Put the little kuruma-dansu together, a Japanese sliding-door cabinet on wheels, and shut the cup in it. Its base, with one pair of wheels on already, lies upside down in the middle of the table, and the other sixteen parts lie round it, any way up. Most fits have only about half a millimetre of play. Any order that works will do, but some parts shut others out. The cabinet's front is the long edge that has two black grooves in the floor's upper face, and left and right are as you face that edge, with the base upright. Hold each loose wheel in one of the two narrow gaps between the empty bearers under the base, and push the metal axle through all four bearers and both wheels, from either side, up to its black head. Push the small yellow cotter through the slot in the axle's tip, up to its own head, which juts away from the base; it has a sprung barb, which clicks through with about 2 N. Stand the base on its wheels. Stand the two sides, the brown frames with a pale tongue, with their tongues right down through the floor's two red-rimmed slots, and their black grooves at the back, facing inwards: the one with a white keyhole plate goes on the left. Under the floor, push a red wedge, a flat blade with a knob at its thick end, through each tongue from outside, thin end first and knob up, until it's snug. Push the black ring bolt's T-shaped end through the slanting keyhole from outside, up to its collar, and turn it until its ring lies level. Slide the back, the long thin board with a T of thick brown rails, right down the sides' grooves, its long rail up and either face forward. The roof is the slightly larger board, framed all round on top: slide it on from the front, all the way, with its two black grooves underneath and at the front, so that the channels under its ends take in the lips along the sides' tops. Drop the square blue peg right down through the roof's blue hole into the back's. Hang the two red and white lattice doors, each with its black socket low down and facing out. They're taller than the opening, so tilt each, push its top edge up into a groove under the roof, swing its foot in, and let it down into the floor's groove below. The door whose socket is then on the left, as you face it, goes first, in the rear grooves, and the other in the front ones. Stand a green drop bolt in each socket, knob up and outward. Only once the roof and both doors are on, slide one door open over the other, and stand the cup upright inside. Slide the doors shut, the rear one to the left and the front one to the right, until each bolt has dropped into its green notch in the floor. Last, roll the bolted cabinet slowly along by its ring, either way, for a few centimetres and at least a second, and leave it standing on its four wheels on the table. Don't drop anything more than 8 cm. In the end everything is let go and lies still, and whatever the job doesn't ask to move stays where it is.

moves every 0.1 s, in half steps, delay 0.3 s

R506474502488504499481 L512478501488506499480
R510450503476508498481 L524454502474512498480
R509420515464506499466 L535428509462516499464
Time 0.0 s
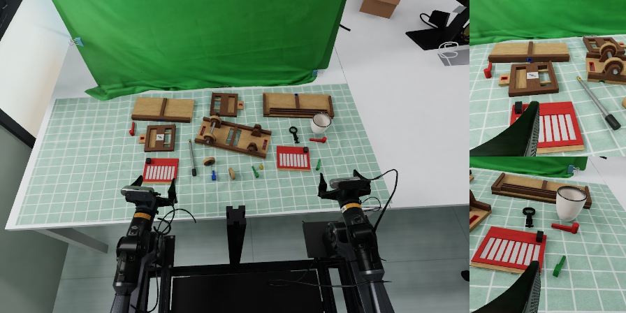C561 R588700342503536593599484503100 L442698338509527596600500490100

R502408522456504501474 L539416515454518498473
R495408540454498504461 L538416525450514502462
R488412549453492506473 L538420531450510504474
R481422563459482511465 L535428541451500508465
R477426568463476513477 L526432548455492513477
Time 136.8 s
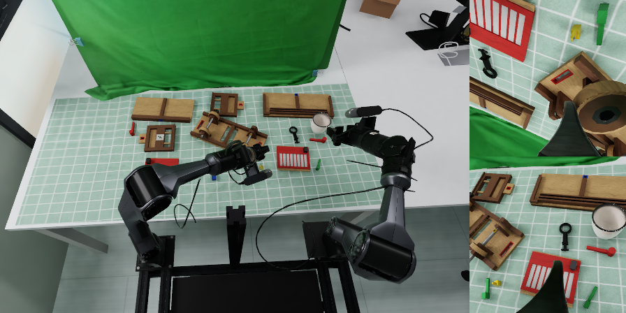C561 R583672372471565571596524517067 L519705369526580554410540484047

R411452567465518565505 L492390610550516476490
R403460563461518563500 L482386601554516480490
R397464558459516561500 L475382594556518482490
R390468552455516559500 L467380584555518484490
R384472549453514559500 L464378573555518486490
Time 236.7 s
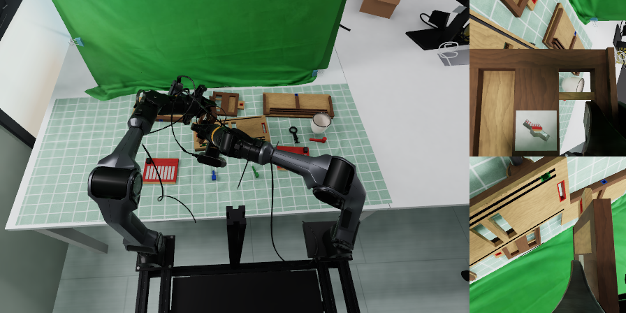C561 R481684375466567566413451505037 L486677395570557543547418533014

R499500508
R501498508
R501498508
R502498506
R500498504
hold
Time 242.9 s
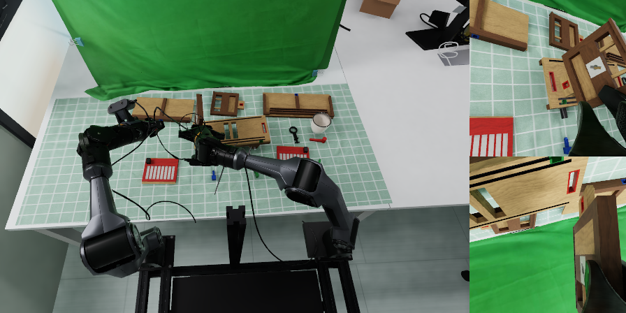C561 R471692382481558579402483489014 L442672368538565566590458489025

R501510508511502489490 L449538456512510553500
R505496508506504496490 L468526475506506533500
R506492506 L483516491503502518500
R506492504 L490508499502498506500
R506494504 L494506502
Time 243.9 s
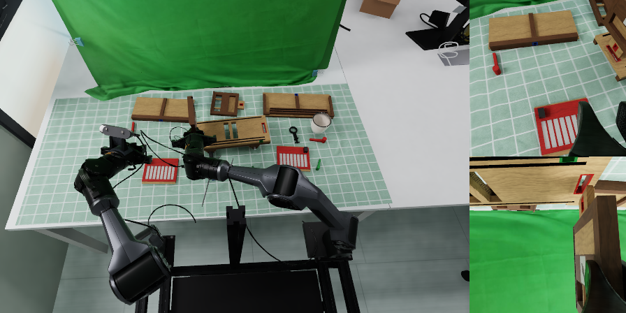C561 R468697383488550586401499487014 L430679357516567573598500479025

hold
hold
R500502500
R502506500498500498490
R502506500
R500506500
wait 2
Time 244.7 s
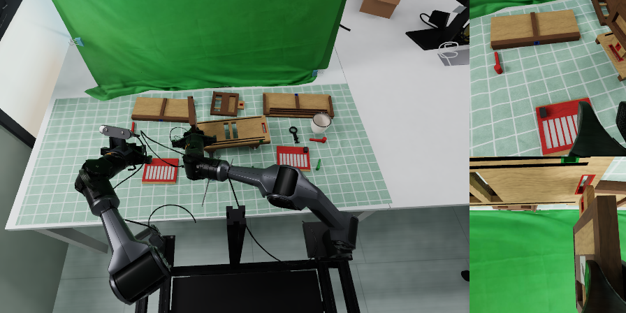C561 R468698383489550586401500487014 L430680357515567573598500479025

hold
hold
R502504500
R504508500
R502510500
R502514500
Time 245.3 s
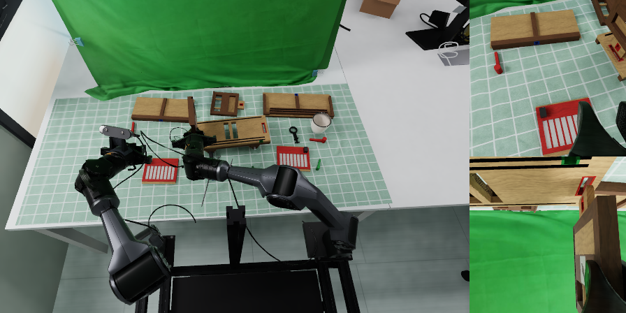C561 R468698383489550586401500487014 L430680357515567573598500479025

R502516500
R502518500
R502520500
R500518500
R498518502
R498520502
R498524500
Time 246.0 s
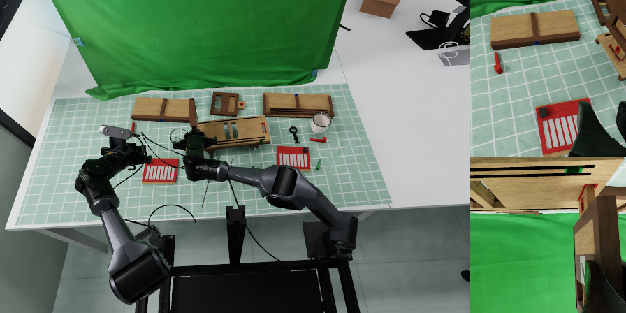C561 R469700383490550586401500488014 L430680357515567573598500479025

R498528500
R498530500
R498532500
R498526500
R498524500
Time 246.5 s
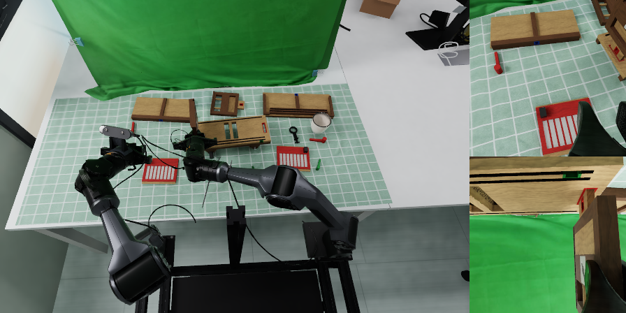C561 R469702383490550586401500488014 L430680357515567573598500479025

R498524500
R498520500
R498516500
R498512500
R498510500
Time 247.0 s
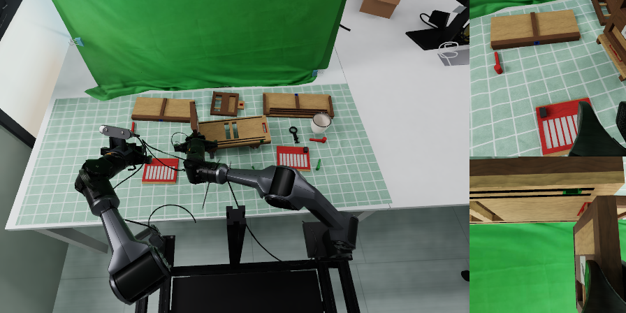C561 R469705383490550586401500489014 L430680357515567573598500479025

R498508500
R498506500
hold
hold
hold
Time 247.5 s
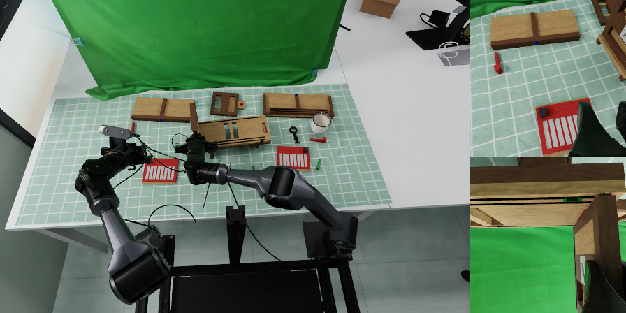C561 R469707383490550586401501488014 L430680357515567573598500479025

R500500500500502500514
R500500500500502500512
R500500500500502500509
hold
hold
hold
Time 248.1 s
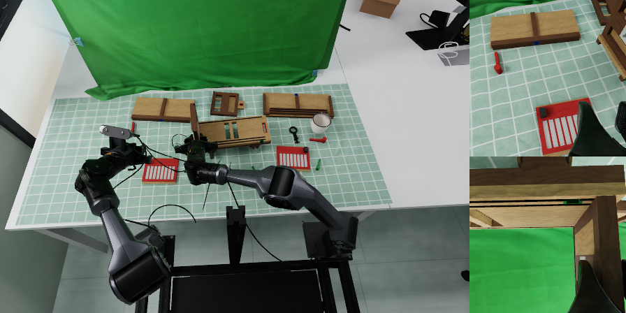C561 R469707383490550586401501488025 L430680357515567573598500479025

hold
hold
hold
hold
R498500500500494500500
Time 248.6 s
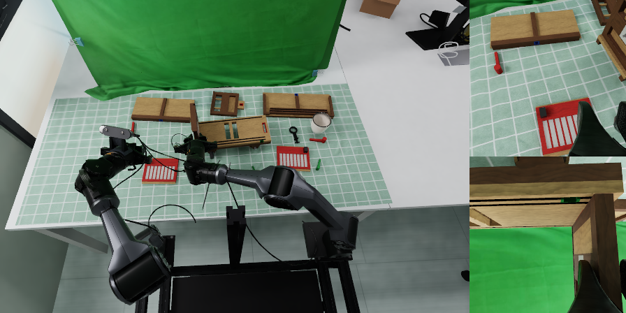C561 R469707383490550586401500488025 L430680357515567573598500479025

R492500499500488500500
R486500499500484500500
R482496501500480502500
R482490501502484502500
R482490503502488500500
R480490500502490500500
R482490501502492500500
R480494500500492502500
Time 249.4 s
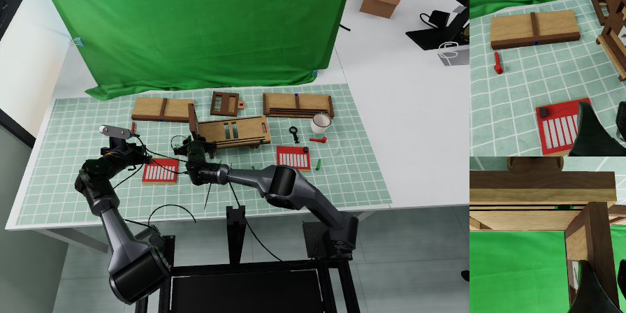C561 R467708383484551585402500481025 L430680357515567573598500479025

R478496498500492502500
R474498496500492500500
R476500496498492502500
R478500494498492502500
R476500494498492502500
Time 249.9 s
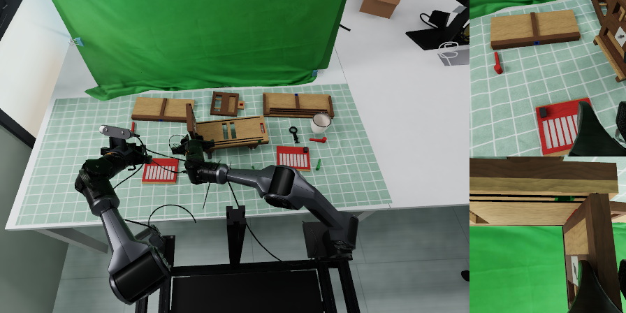C561 R464707383482550585402501479025 L430680357515567573598500479025

R472500494500492502500
R474500494500492500500
R476500494500492500500
R475500492498492500500
R475500492498492502500
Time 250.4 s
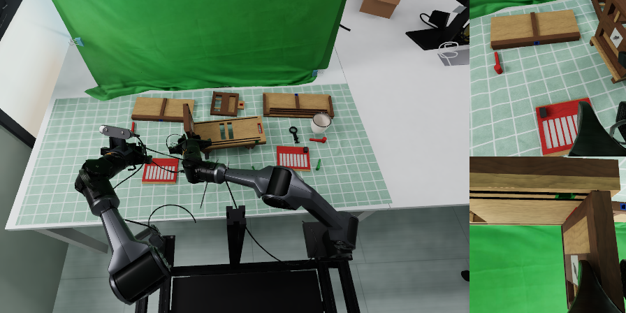C561 R461707384480550585403501477025 L430680357515567573598500479025

R477500492498492502500
R477500492500492500500
R475502492500492500500
R473502492500492500500
R479500492498492502500
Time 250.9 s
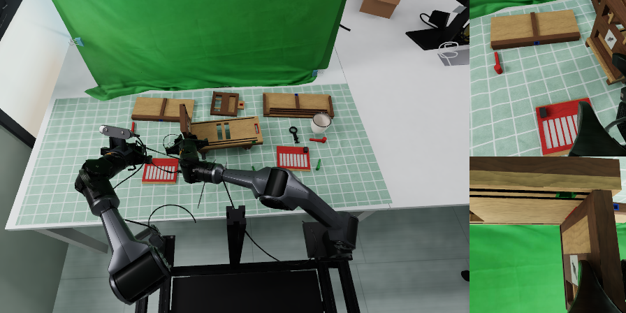C561 R458706383478550584403501475025 L430680357515567573598500479025

R479502492498492502500
R479500492498492502500
R479500492498492502500
R481500492500492500500
R483500493500494500500
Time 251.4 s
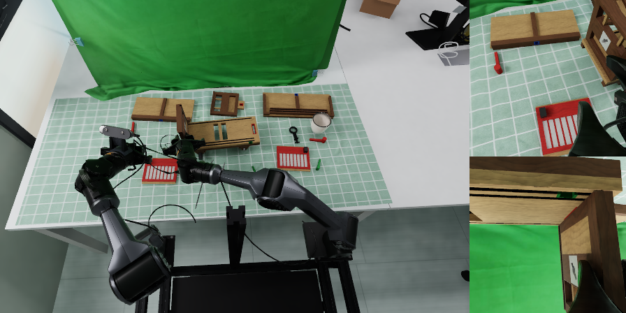C561 R456707383477550583404501473025 L430680357515567573598500479025

R485500493
R488500493
R492500493
R492500493
R492500493
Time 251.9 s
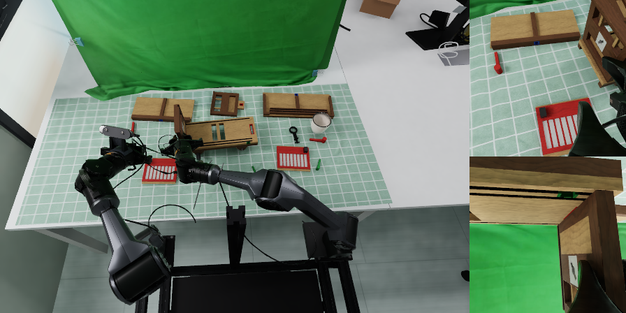C561 R454707383475550583404501471025 L430680357515567573598500479025

R492500493
R494500496
R494500498
hold
hold
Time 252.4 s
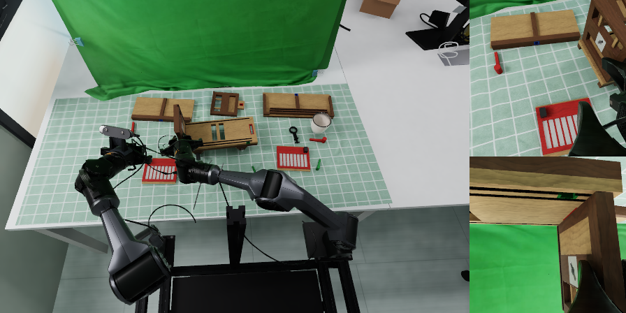C561 R453707382475550583405501470025 L430680357515567573598500479025

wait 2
R505492484 L490478523500498502500
R508484469 L478454548500496504500
R514476455 L470428578503490508505
R518468451 L467420596503488508505
R528468470500504502500 L474418606507486509506
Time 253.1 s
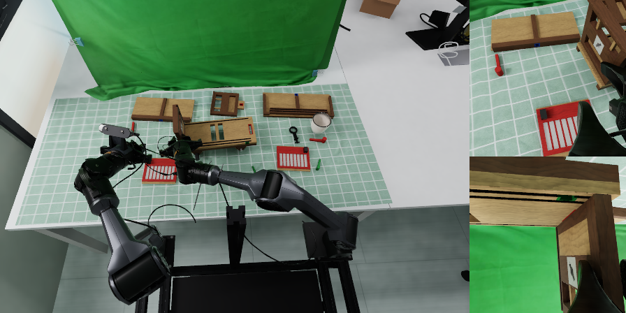C561 R453707380474551582405501469025 L429676360515566573598501479025

R539472493498508502500 L479422613508486507500
R545478512496512500500 L493424616512486505505
R546484522496514500500 L501426618514486503500
R550490524494516500500 L517434620516486499505
R554492524494516500500 L527438620518488497500
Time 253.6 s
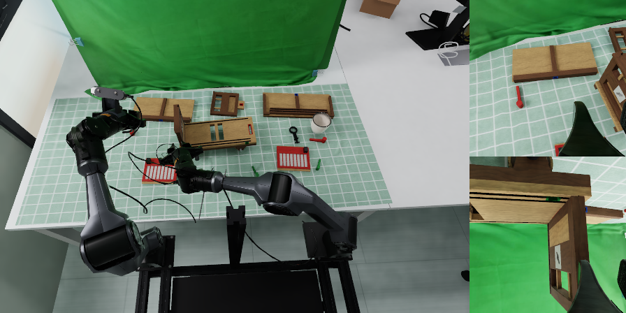C561 R454702372471552580406499467025 L426663380508565575599505485033

R558492525494518500500 L541448620518490495500
R562492527494518502500 L551454620518492495500
R580490532490522503500 L563470615519494493500
R596488535486526503500 L572482610517494493500
R619486539481532507500 L580502601513496493500
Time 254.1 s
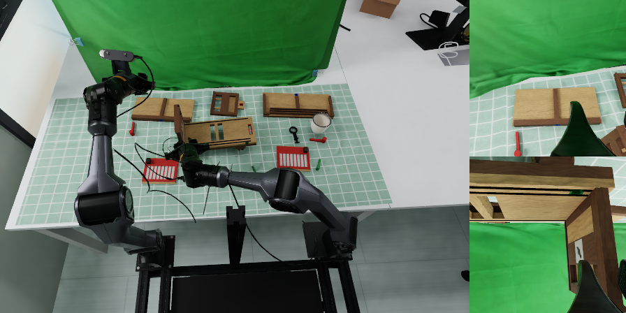C561 R461700374475555580404497472025 L432652405505558581600503492038

R635486541479536508500 L585518593511498493500
R648490534477540510500 L586540581506498494500
R652492528477542510500 L583556571502500494500
R653494518477542512500 L574576556496500498500
R654496512477544514500 L565588543492500499500
